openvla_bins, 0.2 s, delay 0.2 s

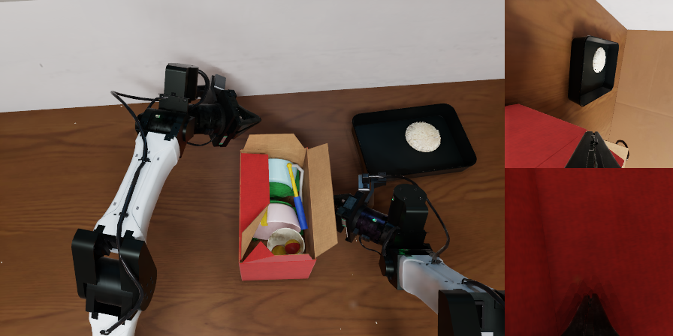R 134 68 830, -79 -34 50, 24 59 78, 0. L 6 -102 840, 83 -8 56, 43 -56 -71, 0. Camera 896, -1 -47 -88

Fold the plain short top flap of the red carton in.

128 128 128 128 128 128 0 128 128 128 128 128 128 0
